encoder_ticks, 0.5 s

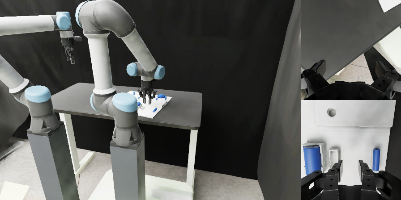R joints -202 -92 140 -137 -90 -13, 373 -259 67, 0 0 -100, -16 -99 0, 28. L joints -204 -118 115 -88 -89 18, 330 253 326, 2 1 -100, -67 -74 -3, 85. Camera -807 -576 585, 90 22 -38, 24 -97 -1
-254,999,3637,485,1022,1901,28,-274,711,3356,1042,1037,2250,85

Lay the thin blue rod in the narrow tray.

-314,998,3650,473,1022,1834,28,-274,711,3356,1042,1037,2250,85
